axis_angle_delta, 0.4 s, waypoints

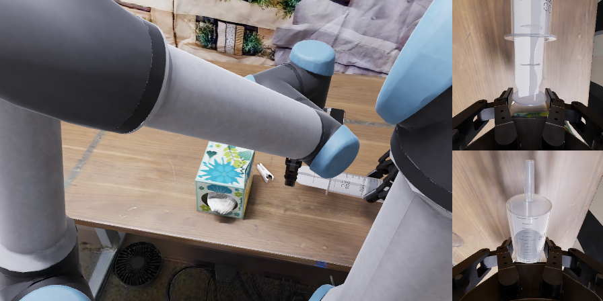R 434 -211 101, 5 49 -87, -100 10 0, 46. L 451 -40 99, -1 0 -100, -100 9 1, 48. Camera -119 0 713, 70 13 -70, 18 -98 -1

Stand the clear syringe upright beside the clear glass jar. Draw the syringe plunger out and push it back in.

right position: 0.1 2.1 2.0; rotation: 0.74 0.56 0.38 0.4; gripper: 0.6
left position: -0.4 -3.2 1.9; rotation: -0.75 -0.60 -0.27 0.1; gripper: 0.8
